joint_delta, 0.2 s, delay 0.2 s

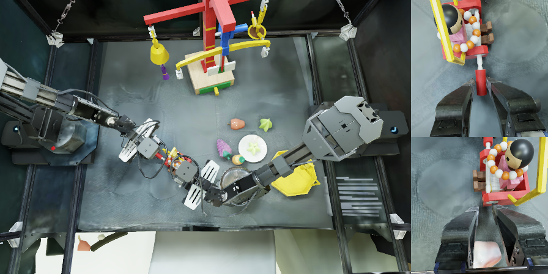R joints 28 36 0 -59 46 104, -147 64 29, 38 59 -72, 84 -55 -1, 17. L joints -4 -3 58 -59 15 88, -69 163 31, -28 -43 -86, -80 60 -4, 13. Camera -257 -3 828, 29 0 -96, -2 -100 0

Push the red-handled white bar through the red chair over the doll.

R502500499503502498499 L501488508496497507487
